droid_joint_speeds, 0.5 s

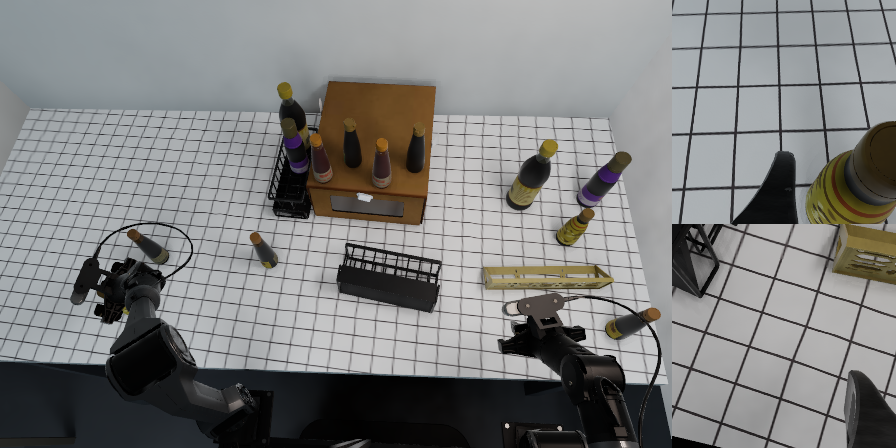R joints 6 48 -36 10 51 -13, 205 -252 178, 49 14 -86, 26 -97 -1, 24. L joints 36 96 -49 72 35 -104, 212 636 127, 2 75 -66, 100 -5 -1, 69. Camera -6 2 1029, 42 13 -90, 11 -99 -10

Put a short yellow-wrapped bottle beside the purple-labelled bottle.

[0.00, 0.00, 0.00, 0.00, 0.00, 0.00, 0.76, 0.01, 0.02, -0.01, 0.01, -0.01, -0.01, 0.30]
